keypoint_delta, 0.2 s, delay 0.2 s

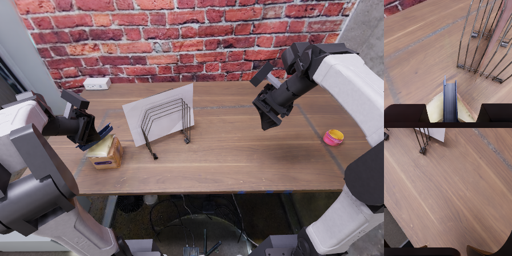R 247 416 425, -35 89 30, 60 -3 80, 59. L -353 481 424, 39 66 64, 83 5 -56, 19. Camera 630, -1 72 70, 100 1 0

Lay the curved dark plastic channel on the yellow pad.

R500500500502500504497500496 L501518503497500500507503493
